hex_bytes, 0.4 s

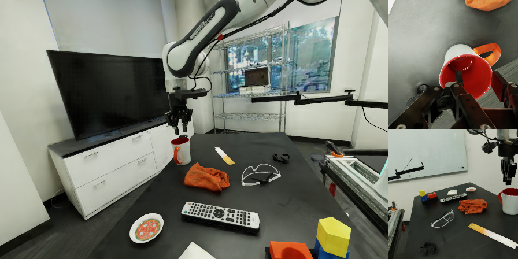R -84 195 659, -5 100 -1, -73 -4 -68, 42. Camera 360, -4 28 96, 99 12 0

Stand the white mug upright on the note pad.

7236548827E47FF7EE854
